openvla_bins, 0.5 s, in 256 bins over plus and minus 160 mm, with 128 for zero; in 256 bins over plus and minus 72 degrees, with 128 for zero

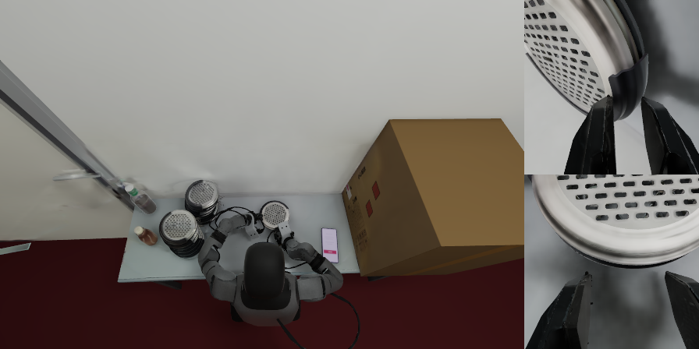R 89 275 1189, -26 -20 94, 93 -32 19, 50. L -13 204 1208, 53 1 85, -79 38 49, 18. Camera 1197, 1 -50 -87

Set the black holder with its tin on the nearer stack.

128 128 128 128 128 128 160 128 128 128 128 128 128 0
